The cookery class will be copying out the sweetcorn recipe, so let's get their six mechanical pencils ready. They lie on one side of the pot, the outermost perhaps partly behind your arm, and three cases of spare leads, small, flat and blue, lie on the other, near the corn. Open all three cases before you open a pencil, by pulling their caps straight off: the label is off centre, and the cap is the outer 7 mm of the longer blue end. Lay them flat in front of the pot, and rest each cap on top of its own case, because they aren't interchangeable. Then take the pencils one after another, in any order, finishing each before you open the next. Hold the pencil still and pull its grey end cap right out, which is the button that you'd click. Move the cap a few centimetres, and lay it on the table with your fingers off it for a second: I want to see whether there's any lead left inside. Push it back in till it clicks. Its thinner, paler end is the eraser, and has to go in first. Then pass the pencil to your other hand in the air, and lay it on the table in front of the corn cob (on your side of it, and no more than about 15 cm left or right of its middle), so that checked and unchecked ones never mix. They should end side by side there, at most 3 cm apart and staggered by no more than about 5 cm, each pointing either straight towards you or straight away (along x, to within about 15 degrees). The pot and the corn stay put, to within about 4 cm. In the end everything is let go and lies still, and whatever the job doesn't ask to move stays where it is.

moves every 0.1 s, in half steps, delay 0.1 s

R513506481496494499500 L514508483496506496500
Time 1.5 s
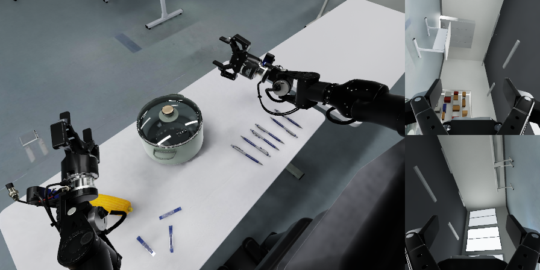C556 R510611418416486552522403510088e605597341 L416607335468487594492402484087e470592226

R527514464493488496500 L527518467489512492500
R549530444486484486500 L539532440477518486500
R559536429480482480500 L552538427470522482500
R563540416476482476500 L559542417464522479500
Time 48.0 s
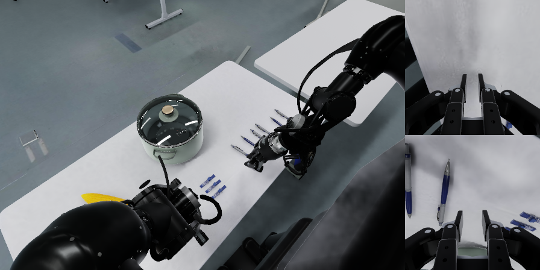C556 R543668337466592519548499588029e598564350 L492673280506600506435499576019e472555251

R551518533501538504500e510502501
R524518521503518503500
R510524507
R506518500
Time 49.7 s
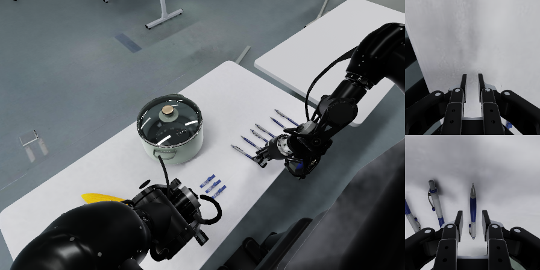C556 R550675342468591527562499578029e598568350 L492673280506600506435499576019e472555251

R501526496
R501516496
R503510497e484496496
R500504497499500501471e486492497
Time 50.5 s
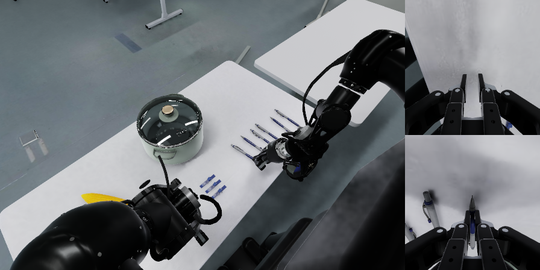C556 R550679342468591526562499578008e596569349 L492673280506600506435499576019e473554251

R500500500500500500493
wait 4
R497478497500496500493 L510488510
R497458494500492500493 L521476518499500501500
R479456476500470500493 L533502527493502507500
R461464457500448500493 L536534529489502511500e554530567
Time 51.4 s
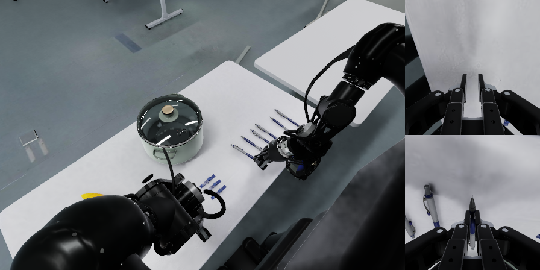C556 R549674340467592523557500582008e596565349 L494671283504600504434499575019e474554253

R451478447500434500493 L527542518493502507500e544532552
R451490444500430500493 L510534504
R453496448501428499493 L501520496
R454496450503426500493 L501508496
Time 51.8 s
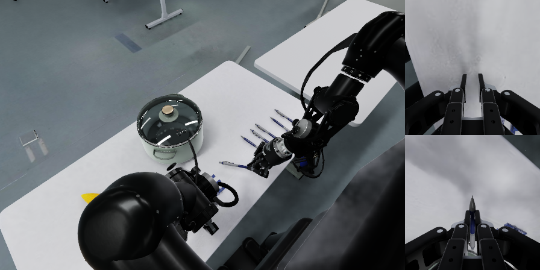C556 R540671327461592502507501600008e589559347 L498677286500600500435500576019e481559261

R453496451503426500493
R456498448501426499493
R451504447503430500493
R450510445503436500493
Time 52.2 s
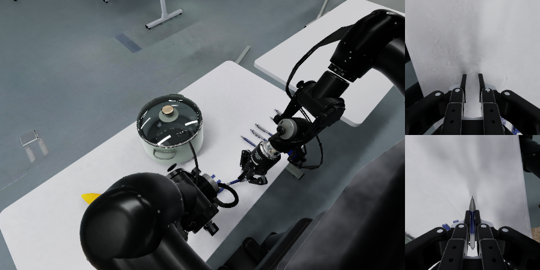C556 R531671316465592482455500589008e580557342 L498677286500600500435500576019e481559261

R463524455501454499493
R476538471501468499493e479546487
R491538483500484500493e500550503 Le507496507
R501532493 Le507494507
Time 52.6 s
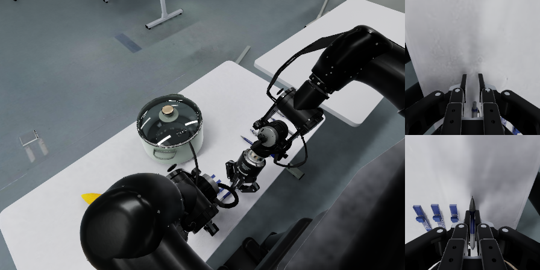C556 R525676309470592475434499575008e573562338 L498678285500600500435500576019e481559261

R504518499
R499506499
hold
hold
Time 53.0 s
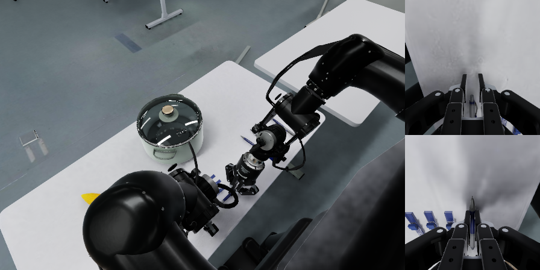C556 R525678309471592475434500575008e574565338 L498678285500600500435500576019e482559262

hold
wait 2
L516508513
L530516524
L536512524
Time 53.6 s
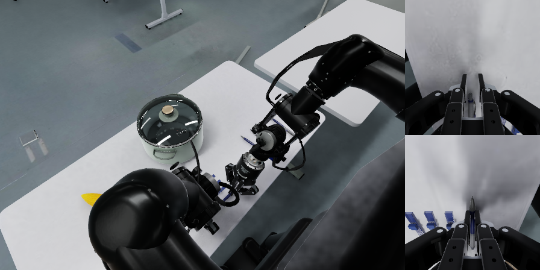C556 R525679309471592475434500575008e574565338 L500679288499600501435499576019e483560263

L530506518
L517502511
L509502503
L501502499499500499481
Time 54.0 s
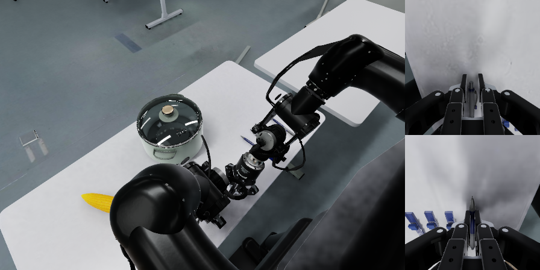C556 R525679309471592475434500575008e574565338 L503680291499600501435499576019e486562265

L503502497499500499481
L501502499500500500491
hold
hold
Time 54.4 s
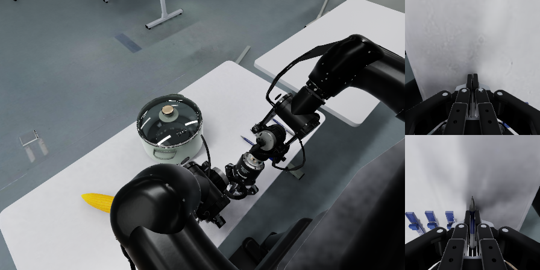C556 R525679309471592475434499575008e574565338 L504680291500600500435499576005e486562265

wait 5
L489500489
L479500479
L467498471
L466496472
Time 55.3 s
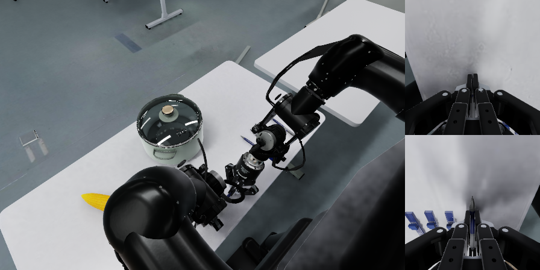C556 R525679309471592475434500575008e574566339 L501680287500600500435500576005e484561263

Re517512511 L469498475
Re519514513 L473500479
R506504506500502497493 L481502485
R503500503504500496493 L489504489
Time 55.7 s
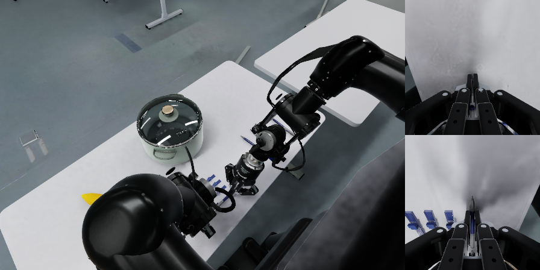C556 R525679309471592475434500575008e575567339 L496680284499600501435499576005e481560261

L496502493
L497500494
hold
hold
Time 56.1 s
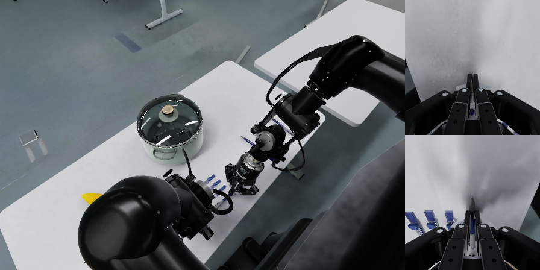C556 R525678309472593476434499575008e575566339 L495680283500600501435499576005e480560260

hold
hold
L500500497499500499517
L501500499499500499517
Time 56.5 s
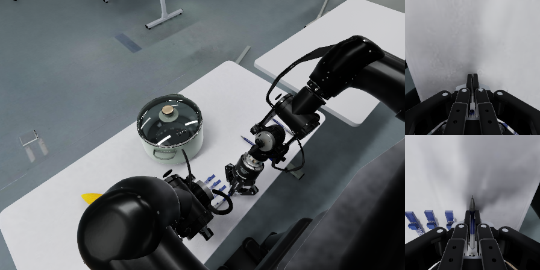C556 R525678309472593476434499575008e575567339 L495680282500600500435500576007e480560260

L499500501500500500513
hold
hold
hold
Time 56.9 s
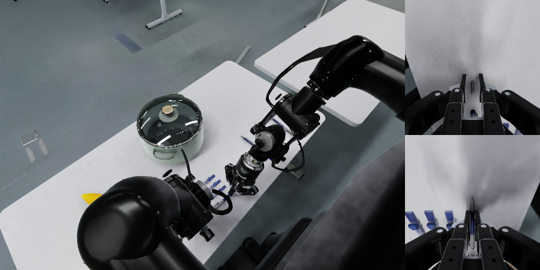C556 R525678309472593476434499575008e575567339 L495680283500600500435500576019e480560260

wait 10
L500500500500500500480
L500500500500500500480
L500500500500500500490
hold
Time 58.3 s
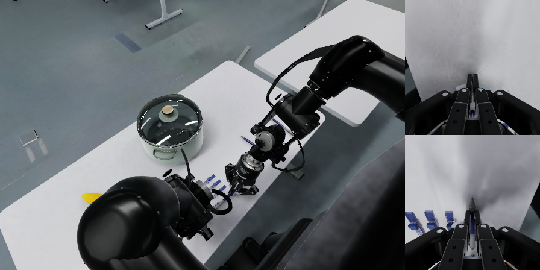C556 R525678309472593476434499575008e575567339 L495680283500600500435500576004e480560260

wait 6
L511498511
L524494521
L530494524
L526496522
